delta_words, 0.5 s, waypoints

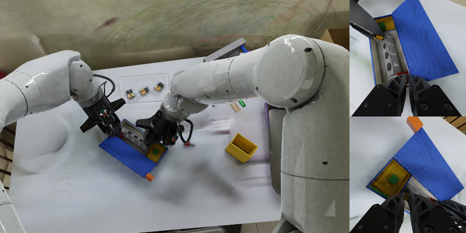R -62 823 227, -45 84 -30, -87 -49 -3, 7. L -164 837 250, 32 86 -40, -78 0 -63, 0. Camera 864, 2 94 35, 100 -2 0

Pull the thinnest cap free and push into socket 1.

R right 1 up 3 away 1 cw 1 open 15 L tipaway 0
